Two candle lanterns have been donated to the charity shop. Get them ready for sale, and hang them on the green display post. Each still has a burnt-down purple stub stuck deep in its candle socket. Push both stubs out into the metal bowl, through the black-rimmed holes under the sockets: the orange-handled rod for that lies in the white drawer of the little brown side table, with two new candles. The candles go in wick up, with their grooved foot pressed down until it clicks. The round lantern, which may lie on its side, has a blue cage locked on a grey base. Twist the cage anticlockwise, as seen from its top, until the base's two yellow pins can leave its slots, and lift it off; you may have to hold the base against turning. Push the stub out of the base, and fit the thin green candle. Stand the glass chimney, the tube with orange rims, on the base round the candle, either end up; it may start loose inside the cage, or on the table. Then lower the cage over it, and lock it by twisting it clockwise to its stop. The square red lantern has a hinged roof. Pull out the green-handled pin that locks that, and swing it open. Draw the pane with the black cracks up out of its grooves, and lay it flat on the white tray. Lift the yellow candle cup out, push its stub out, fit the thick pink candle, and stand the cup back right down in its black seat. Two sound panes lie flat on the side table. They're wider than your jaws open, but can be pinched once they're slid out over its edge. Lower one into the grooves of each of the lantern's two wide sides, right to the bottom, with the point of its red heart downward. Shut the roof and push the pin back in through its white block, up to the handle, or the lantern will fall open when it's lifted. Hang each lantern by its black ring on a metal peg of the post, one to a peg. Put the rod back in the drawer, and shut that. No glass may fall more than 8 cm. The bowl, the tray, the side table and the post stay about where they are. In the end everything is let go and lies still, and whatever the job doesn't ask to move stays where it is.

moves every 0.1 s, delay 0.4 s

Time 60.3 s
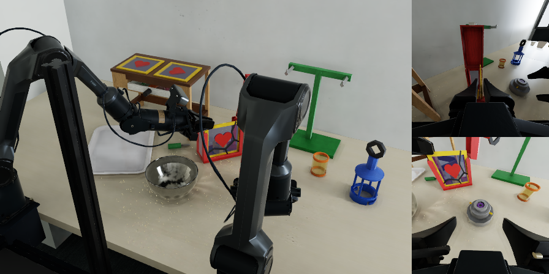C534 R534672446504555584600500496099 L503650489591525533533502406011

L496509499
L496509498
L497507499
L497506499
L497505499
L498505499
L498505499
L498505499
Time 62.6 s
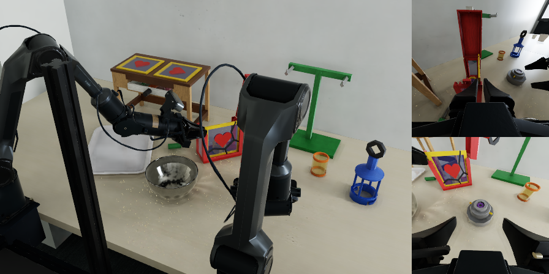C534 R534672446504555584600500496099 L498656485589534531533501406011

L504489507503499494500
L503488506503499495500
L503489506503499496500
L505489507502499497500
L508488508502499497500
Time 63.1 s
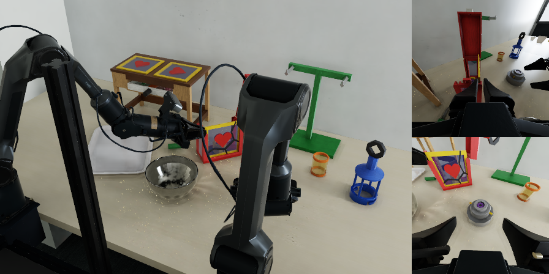C534 R534672446504555584600500496099 L498656485590531531533500405011

L509488509502499497500
L512488509502499497500
L513488510502499497500
L512488510502499497500
L509488509502499497500
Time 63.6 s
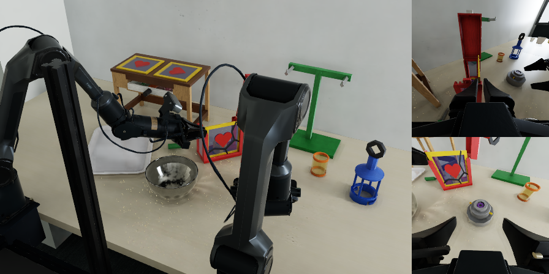C534 R534672446504555584600500496099 L498656485590530531533500405011

L507488508502499497500
L505488507502499497500
L505488507502499497500
L505488507502499497500
L505488507502499497500
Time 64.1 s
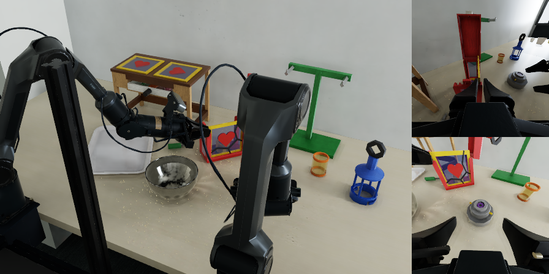C534 R534672446504555584600500496099 L501656486590529531532501405011

L504489507502499497500
L503490506501499497500
L502491505
L501491503
L501492502
L501492502
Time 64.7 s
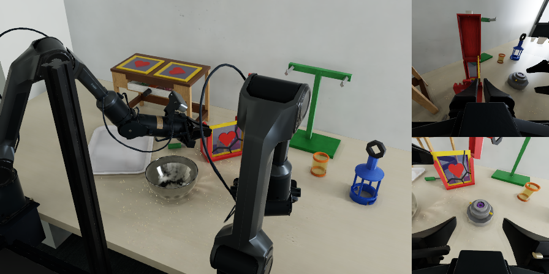C534 R534672446504555584600500496099 L501655487590529531532501405011

L501493502
L501493501
L501493501
L501494501
L501494501
L501494500
L501494500
L502495499
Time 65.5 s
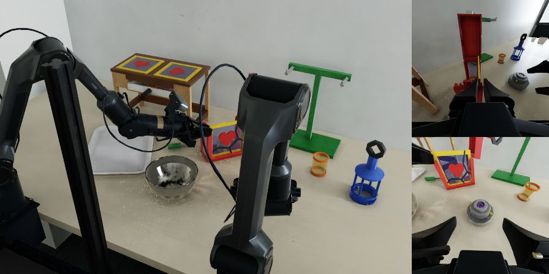C534 R534672446504555584600500496099 L501655487590529532533501406011

L501495499
L501495499
L501496499
L501496499
L501497499
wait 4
L500497500
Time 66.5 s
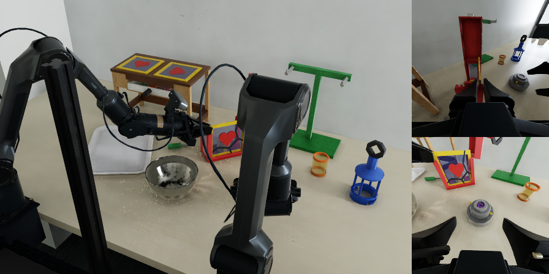C534 R534672446504555584600500496099 L502654487590528532533501406011

L500494501
L500495501
hold
L502503500
L505505501
L506505502
L507506502
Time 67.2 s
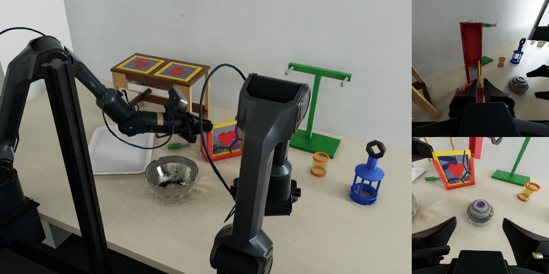C534 R534672446504555584600500496099 L502652488591526532533501406011

L507510502499500503500
L507511502499500503500
L504511500499501503500
L502511499499501503500
L501510498499501503500
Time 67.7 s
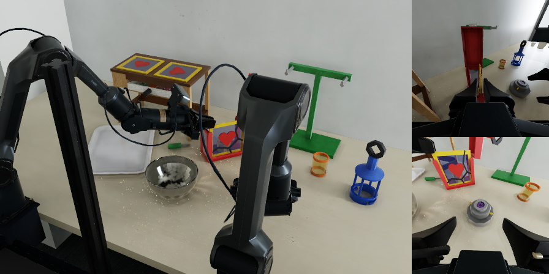C534 R534672446504555584600500496099 L504650489591525533534501406011

L500510498499500503500
L500510498
L500510498
L500508499
L499508499
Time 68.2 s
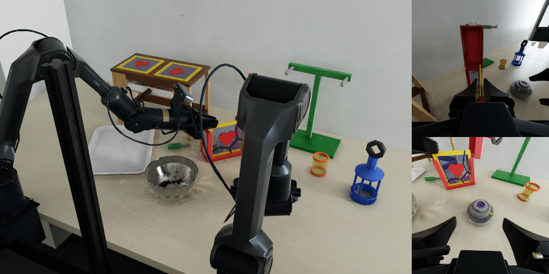C534 R534672446504555584600500496099 L506650490591526533533501406011

L499508499
L499507499
L499507499
L499507499
L499507499
L499506499
L499506499
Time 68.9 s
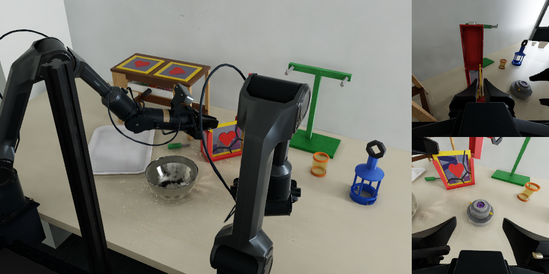C534 R534672446504555584600500496099 L506650490591526533534501406011

L499505499
L499505499
L499505499
L499505499
L499505499
L499504499
L499504499
L499504499
L499504499
L499504499
L499504499
L499504499
L499504499
L499504499
L499504499
L499504499
L499506499
L499509499
L499511498
L498513498
L498513498
L497512498
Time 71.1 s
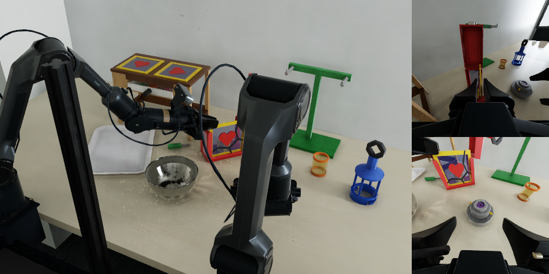C534 R534672446504555584600500496099 L506651490591526533534502406011

L497511498499500503500
L497512498499500503500
L497512498499500503500
L497511498498500503500
L497511498498500503500
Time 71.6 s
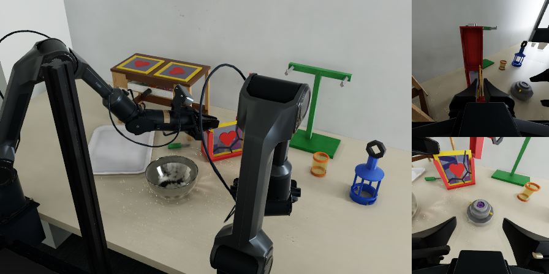C534 R534672446504555584600500496099 L506650490591523533534502406011

L497512498498500503500
L497512498498500503500
L497512498498500503500
L497512498498500503500
L497511498498500503500
L497512498498500503500
L497502498498500503500
L497492498498500503500
L498486498498500505500
L500480498498499507500
L504479498497497512510
L509471501498495513510
L511463503500496506506
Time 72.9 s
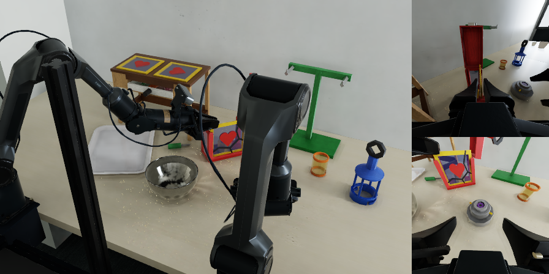C534 R534672446504555584600500496099 L506651490590527533534502406011

L510464504500497506500
L509466505499498507500
L509466506500498504500
L507466506501499500500
L507468506501500499500
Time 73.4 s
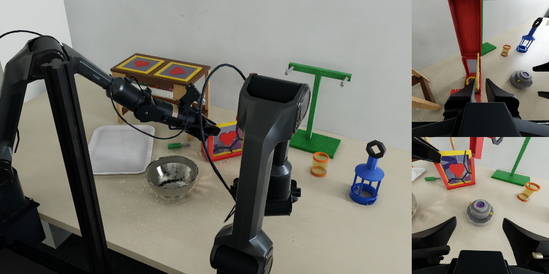C534 R534672446504555584600500496099 L506655487579552533537504407021

L507469507500501500500
L507472509498503504500
L506476511495504506500
L505478512495503506500
L503477512
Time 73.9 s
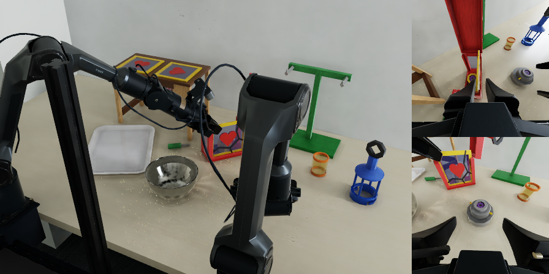C534 R534672446504555584600500496099 L507654488569565532538505408021

L503475511501500497500
L505473511504499493500
L506472511504499492500
L506471512505498492500
L506471512505498492500
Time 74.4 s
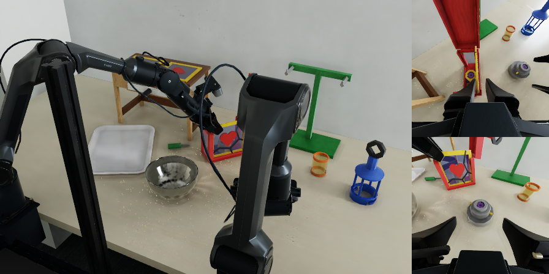C534 R534672446504555584600500496099 L507655487559578521532501405021

L506473511504498492500
L505477508504499493500
L503485505503500496500
L502494502
hold
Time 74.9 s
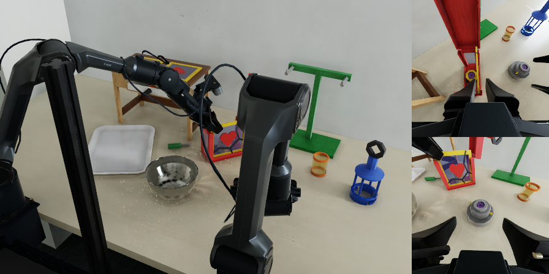C534 R534672446504555584600500496099 L508653488561576522532501405021

hold
L499502499
L500502499
L500502499
L499502499
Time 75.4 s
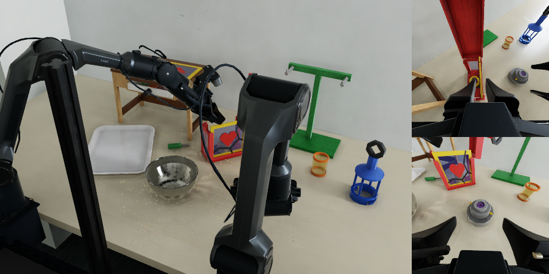C534 R534672446504555584600500496099 L509648490564572525533502406021

L499502499
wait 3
L503507500499499500500
L506512501500498500500
L508515502
L507511502
L507508501500498499500
L508505500
L509505500
L509507501
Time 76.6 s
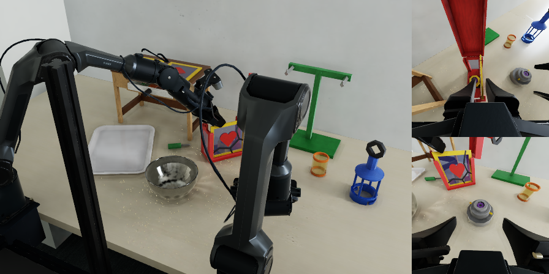C534 R534672446504555584600500496099 L509652491563573525535502406021

L508508501501499499500
L507507500
L506504500
L505501499
L504499499
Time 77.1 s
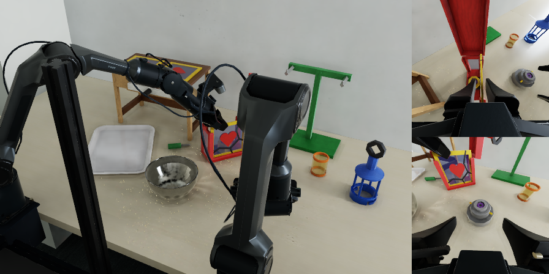C534 R534672446504555584600500496099 L511654492563573526537501407021

L504499499
L504499499
L504499499
L503499499
hold
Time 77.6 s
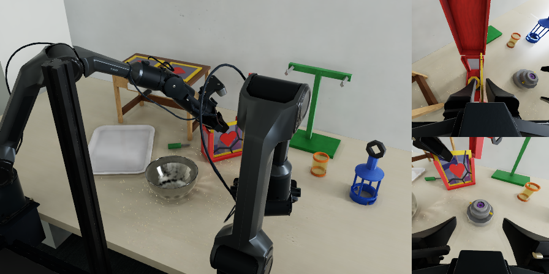C534 R534672446504555584600500496099 L512656492563573526537501407021

hold
hold
hold
L500500500500500500478
L500500500500499500478
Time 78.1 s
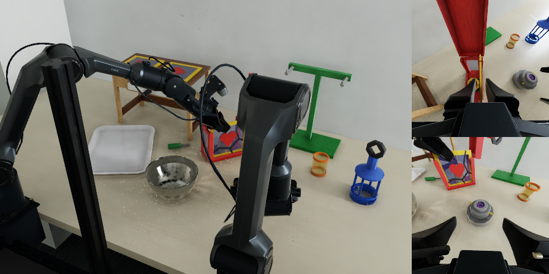C534 R534672446504555584600500496099 L513656492564572527537502407021

L500500500500500500490
hold
hold
hold
L499492501
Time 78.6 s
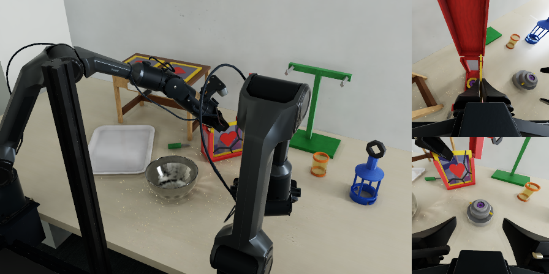C534 R534672446504555584600500496099 L513656491564572527538501407004

L499485501
L499477500
L499471500
L499466501
L499461501
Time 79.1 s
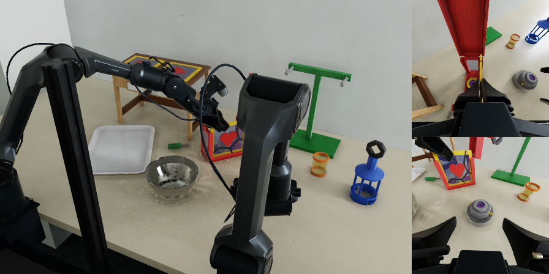C534 R534672446504555584600500496099 L513656491563572527537502407004

L499460501
L499459501
L499459502
L500458502501499497496
L500453502501499497496
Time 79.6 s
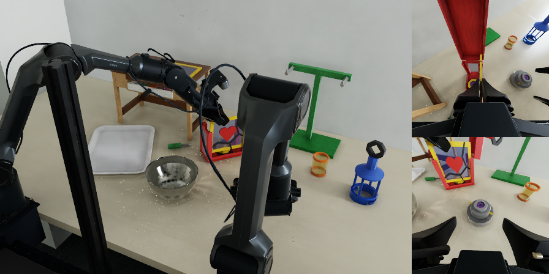C534 R534672446504555584600500496099 L513649491562574526536502407004

L499450501501499497496
L498448501501498497496
L497447501501498497496
L497461501
L497474500
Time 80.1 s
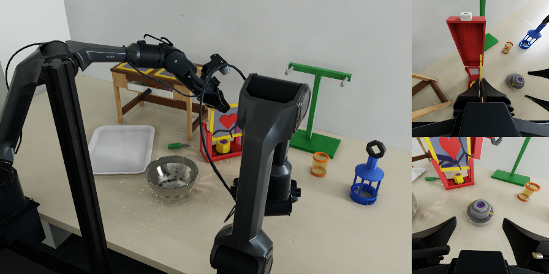C534 R534672446504555584600500496099 L513639491562575525536502407004

L487489504503504504496
L477495509507508509496
L469497511511512512496
L464498513512513513496
L461502510512514514496
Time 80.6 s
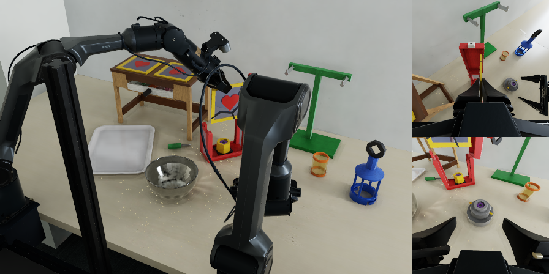C534 R534672446504555584600500496099 L513626492563573527536503407004

L458507508513514514496
L455510505513513513496
L454511503514512511496
L466505503512509507496
L468505502512508505496
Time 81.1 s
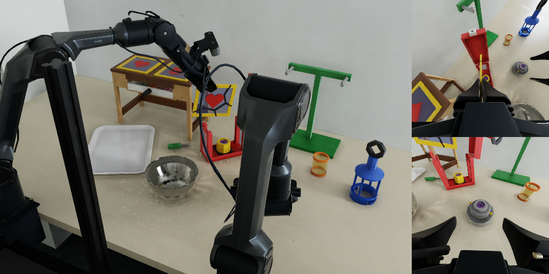C534 R534672446504555584600500496099 L501628496554580527515522404004

L465507501513507504496
L465509500513506504496
L464512502514506504496
L464514504515507503496
L465513505514506502496
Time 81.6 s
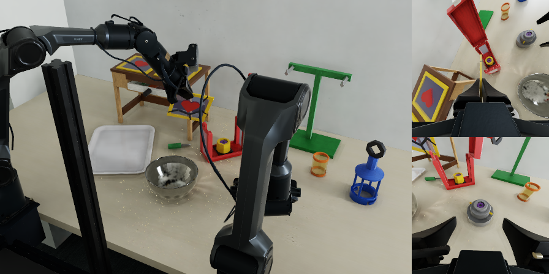C534 R534672446504555584600500496099 L486634496548582531497537407004

L465513507515507501496
L464513509516507500496
L467511509515507500496
L466511510515508500496
L465511511515509500496
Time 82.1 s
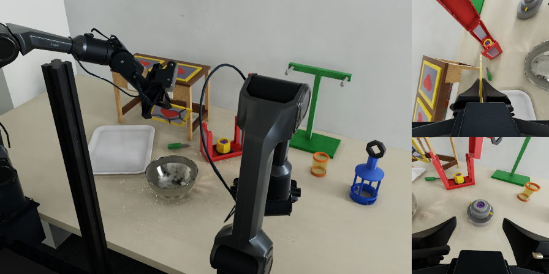C534 R534672446504555584600500496099 L470642496546579541484553417004

L466510510514509499496
L465510510514510500496
L464511509514510500496
L467509508513510500496
L468511507512511502496
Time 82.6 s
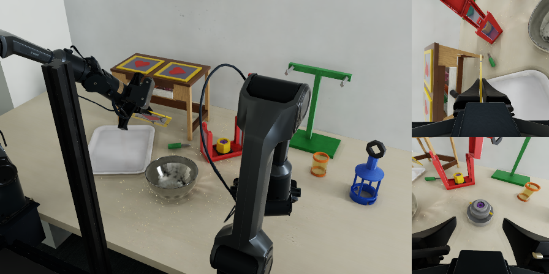C534 R534672446504555584600500496099 L457649499549572549475566429004

L471512506512511502496
L473512505511511502496
L483509502508508502496
L487510500505506501496
L489512499504504501496
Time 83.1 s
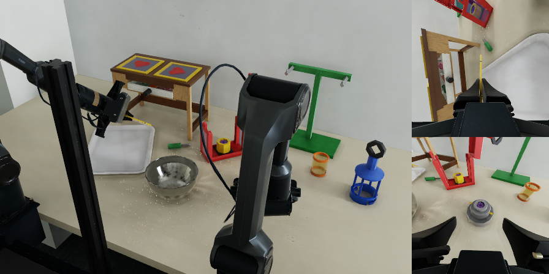C534 R534672446504555584600500496099 L442655503555564554464576446004

L489513499503504501496
L490512499503503501496
L493507500
L496507499
L498508499
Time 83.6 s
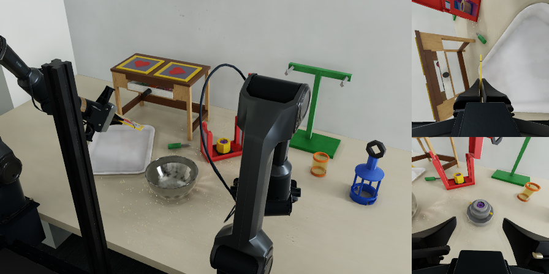C534 R534672446504555584600500496099 L435659504559560554456580459004

L498510499
L497510499
L497510499
L497507499
L497504499
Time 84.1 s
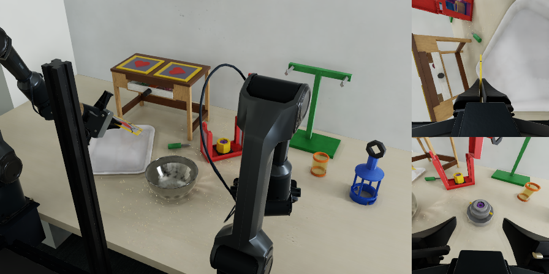C534 R534672446504555584600500496099 L434662504560559554454581463004

L498502499
L498502499
L498502499
hold
hold
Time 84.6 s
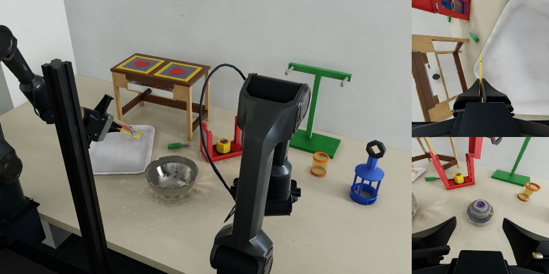C534 R534672446504555584600500496099 L434665504560559554454581463004

hold
hold
L500500500499500500540
L500500500499500500540
L500500500499500500540
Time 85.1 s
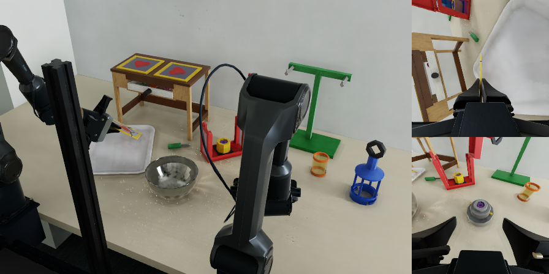C534 R534672446504555584600500496099 L433665504560559554455581461004

L500500500500501500537
L500500500500501501523
L500500500500500501510
L501499501
hold
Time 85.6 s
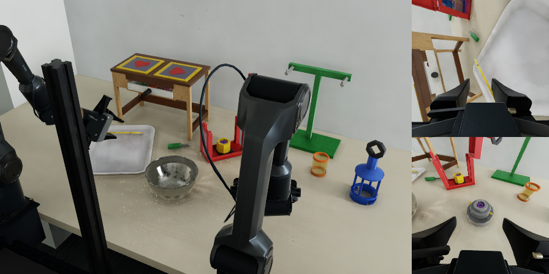C534 R534672446504555584600500496099 L433665504560559554456581461052

hold
L499507500
L499514500
L500520499
L500522498
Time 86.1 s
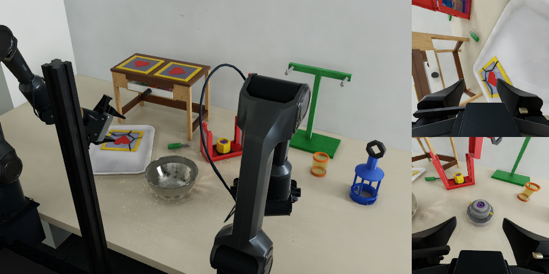C534 R534672446504555584600500496099 L433665504560559554456581461068

L500519496
L499514496
L497509494
L494506492
L490504488
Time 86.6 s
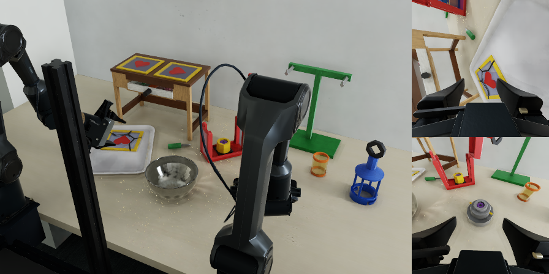C534 R534672446504555584600500496099 L433671505559559554456580460068

L486504485
L485502483
L485499483
L488497485
L490497487
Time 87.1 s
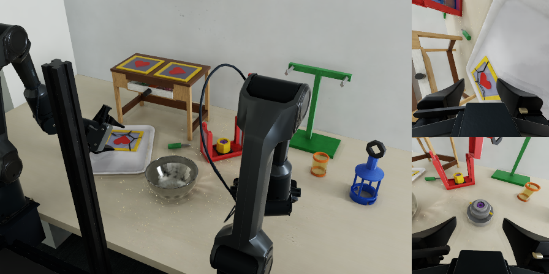C534 R534672446504555584600500496099 L431673503559560554456580460068

L494491490
L497485493
L502478497498497496500
L506477500494493492500
L510480504491488487473
